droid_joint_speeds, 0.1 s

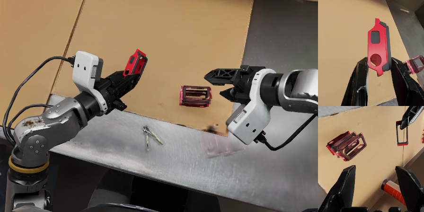R joints -61 -62 47 10 -3 -51 54, 292 -63 162, 15 67 -73, 21 70 68, 49. L joints -6 26 14 -32 -76 64 16, 297 102 100, 76 -50 -43, -24 -82 52, 24. Camera 103 4 721, 23 5 -97, 21 -98 0

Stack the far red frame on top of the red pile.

[0.00, 0.00, 0.00, 0.00, 0.00, 0.00, 0.00, 0.39, -0.20, 0.03, -0.36, 0.21, 0.31, -0.17, -0.74, 0.85]
